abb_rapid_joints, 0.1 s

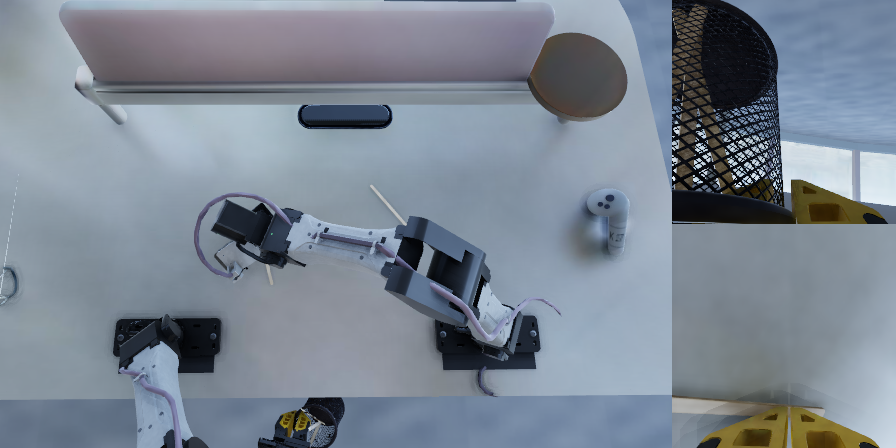R joints 69 125 87 -30 11 -65, 209 140 14, 32 29 -90, 68 60 43, 0. L joints -143 136 75 -58 -35 37, -161 64 -73, 67 -22 -71, 20 97 -11, 7. Camera 2 -2 846, 26 -2 -97, -1 -100 1
T_ROB_R: MoveAbsJ [68.7,124.7,87.4,-29.8,11.5,-65.2], vmax, fine, tool0;
T_ROB_R: g_MoveTo 0.0;
T_ROB_L: MoveAbsJ [-143.0,136.4,74.6,-57.8,-35.5,36.8], vmax, fine, tool0;
T_ROB_L: g_MoveTo 6.8;

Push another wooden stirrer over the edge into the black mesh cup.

T_ROB_R: MoveAbsJ [71.9,120.1,78.9,-31.0,7.5,-66.6], vmax, fine, tool0;
T_ROB_L: g_MoveTo 0.0;
